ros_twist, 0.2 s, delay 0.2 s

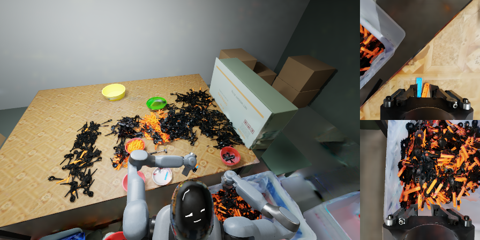R 368 -339 5, 3 -10 -99, -94 -34 1, 24. L 496 -61 86, 26 -15 -95, 47 88 -1, 23. Camera -109 45 1310, 70 2 -71, 7 -100 3

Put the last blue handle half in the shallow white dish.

right_twist: {linear: {x: 0.000, y: 0.000, z: 0.000}, angular: {x: 0.00, y: 0.00, z: 0.00}}
right_gripper: {position: 0.024}
left_twist: {linear: {x: 0.007, y: -0.021, z: 0.002}, angular: {x: -0.03, y: 0.01, z: -0.02}}
left_gripper: {position: 0.024}
